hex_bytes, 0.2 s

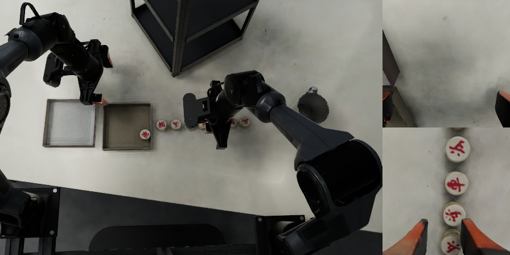R 120 811 245, -16 99 -4, -7 3 100, 35. L -147 829 351, 32 95 -2, 6 0 100, 100. Camera 858, 9 96 28, 100 -9 0

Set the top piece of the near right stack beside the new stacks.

9547E38337FE7F480EA63800800800800800800000
